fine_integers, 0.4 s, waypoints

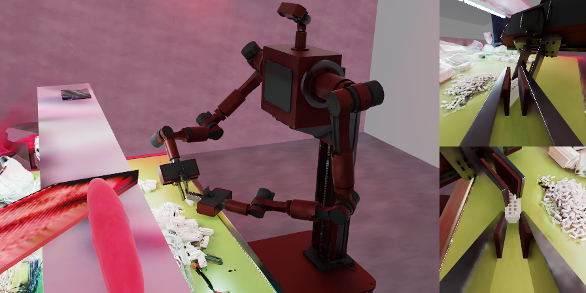R 470 -32 17, -8 64 -76, 99 12 -1, 16. L 460 3 34, 68 -73 2, -73 -68 0, 9. Camera 952 1673 878, -33 -88 -34, -94 35 0
47012,-3159,1717,-16872,-19048,-6118,1560,45959,333,3389,17206,-7526,17492,914

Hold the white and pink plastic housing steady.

47026,-3154,1719,-16867,-19056,-6128,503,46361,643,4179,17643,-7659,17121,591
